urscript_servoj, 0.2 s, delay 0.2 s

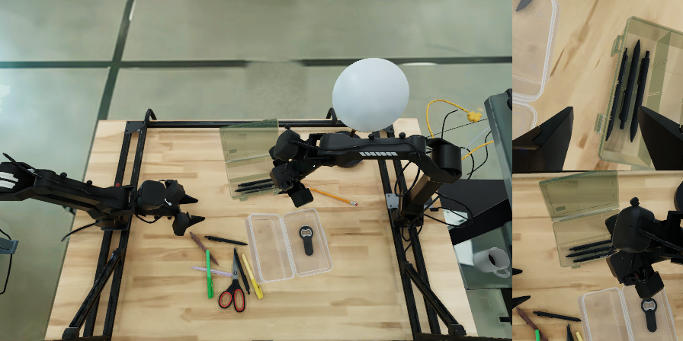R joints -14 99 73 -37 -11 -38, 74 -52 129, -6 49 -87, 90 40 16, 45. L joints 3 56 1 19 -4 -31, 24 203 46, 11 -81 -57, 84 38 -38, 80. Camera -299 19 1005, 43 0 -90, -1 -100 0
servoj([-0.2437, 1.7197, 1.2803, -0.6521, -0.1866, -0.6673]) # right
rq_move(110) # right
servoj([0.0544, 0.9742, 0.0236, 0.3388, -0.0726, -0.5333]) # left
rq_move(0) # left

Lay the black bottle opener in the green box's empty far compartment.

servoj([-0.1888, 1.7070, 1.2411, -0.7463, -0.2451, -0.9201]) # right
rq_move(112) # right
